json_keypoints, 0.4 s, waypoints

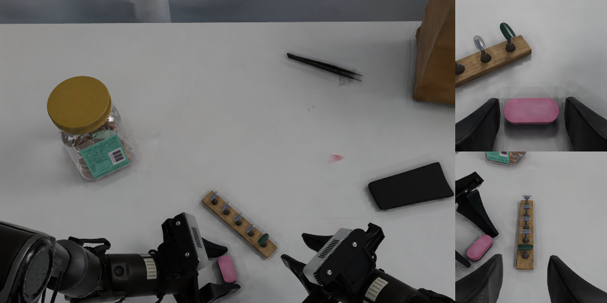R 263 -21 97, 56 65 -51, 76 -65 -1, 34. L 259 88 13, 27 -72 -64, -94 -35 0, 53. Camera -15 21 881, 48 7 -87, 5 -100 -5
{"right": {"points": [195.4, -99.3, 157.8, 242.2, -3.0, 97.2, 283.2, -38.5, 96.8]}, "left": {"points": [227.3, 174.4, 89.9, 225.2, 74.9, 13.6, 293.7, 100.6, 13.3]}}

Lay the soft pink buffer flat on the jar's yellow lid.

{"right": {"points": [195.4, -98.8, 158.4, 242.2, -2.4, 97.9, 283.3, -38.2, 97.3]}, "left": {"points": [227.4, 175.6, 89.7, 235.6, 79.6, 13.5, 284.7, 98.4, 13.3]}}
